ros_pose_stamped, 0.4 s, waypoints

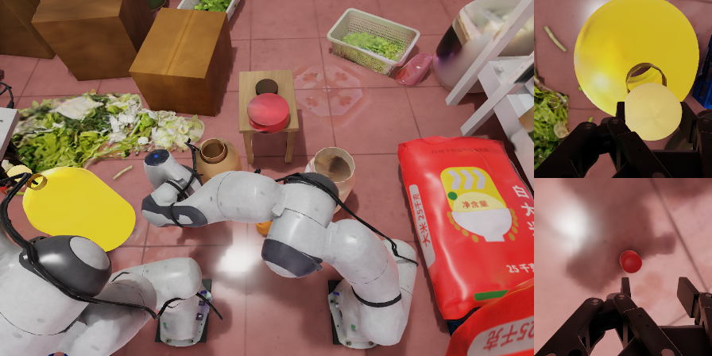R 268 340 111, -15 8 -99, -84 51 17, 50. L 264 676 446, -1 0 -100, -99 -12 1, 53. Camera -83 -12 1107, 46 2 -89, 1 -100 -2
right_pose: {position: {x: 0.2677, y: 0.3397, z: 0.1110}, orientation: {x: 0.488, y: -0.869, z: -0.073, w: 0.043}}
right_gripper: {position: 0.0496}
left_pose: {position: {x: 0.2643, y: 0.6756, z: 0.4458}, orientation: {x: 0.748, y: -0.664, z: -0.005, w: 0.002}}
left_gripper: {position: 0.0527}

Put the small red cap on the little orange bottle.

right_pose: {position: {x: 0.2683, y: 0.3393, z: 0.0861}, orientation: {x: 0.500, y: -0.863, z: -0.062, w: 0.036}}
right_gripper: {position: 0.0501}
left_pose: {position: {x: 0.2638, y: 0.6747, z: 0.4459}, orientation: {x: 0.748, y: -0.664, z: -0.005, w: 0.002}}
left_gripper: {position: 0.0126}
